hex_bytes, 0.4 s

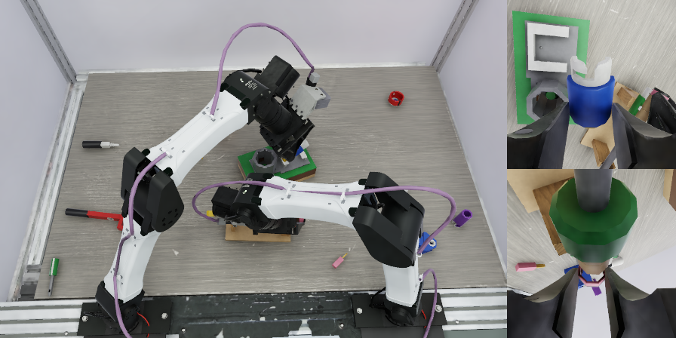R 95 871 386, 32 87 38, 4 -41 91, 26. L 74 784 518, 53 84 13, 44 -15 -88, 41. Camera 959, -1 86 51, 100 1 0

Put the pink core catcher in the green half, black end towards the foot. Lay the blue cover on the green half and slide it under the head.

804802801800800800D3D800800800800800800AAC
